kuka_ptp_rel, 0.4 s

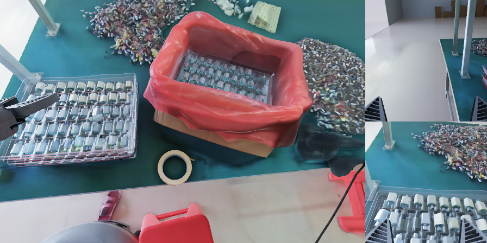R joints -40 -5 -19 -116 41 -69 -50, 636 -107 181, 78 -4 -62, 1 -100 7, 90. L joints 128 -4 -9 -164 -5 16 -5, 341 273 276, 94 3 -35, 2 -100 -3, 119. Camera 365 -429 547, 45 -10 -89, -10 -99 6

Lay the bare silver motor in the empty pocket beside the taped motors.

END
